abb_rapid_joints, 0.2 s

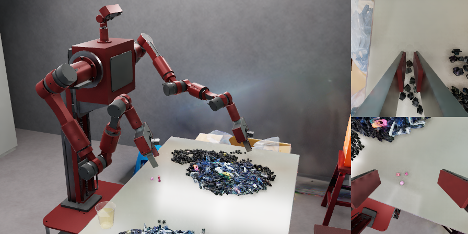R joints 124 -87 -79 -123 13 134 -20, 399 -319 118, 39 15 -91, 34 -94 -1, 92. L joints -141 -119 114 -33 15 70 -45, 732 112 32, 42 4 -91, 9 -100 0, 11. Camera 983 -1680 849, -32 88 -34, 94 34 0
T_ROB_R: MoveAbsJ [123.9,-86.8,-78.9,-122.5,13.1,134.3,-20.3], vmax, fine, tool0;
T_ROB_R: g_MoveTo 92.0;
T_ROB_L: MoveAbsJ [-140.9,-118.7,114.1,-32.6,15.3,70.4,-44.9], vmax, fine, tool0;
T_ROB_L: g_MoveTo 11.0;

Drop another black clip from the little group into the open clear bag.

T_ROB_R: g_MoveTo 91.3;
T_ROB_L: MoveAbsJ [-137.1,-117.7,113.7,-48.4,15.1,81.4,-37.4], vmax, fine, tool0;
T_ROB_L: g_MoveTo 0.0;
